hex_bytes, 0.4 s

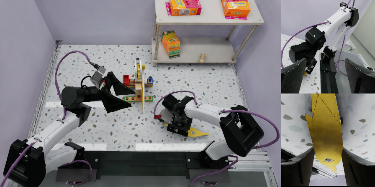R 234 940 316, 10 99 -2, 37 -2 93, 50. L -39 627 336, 97 -24 -2, -11 -40 -91, 76. Camera 961, 0 87 49, 100 -1 0

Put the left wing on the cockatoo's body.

8C582B63E7BE9796DDE3780C7F38237F28178136D0
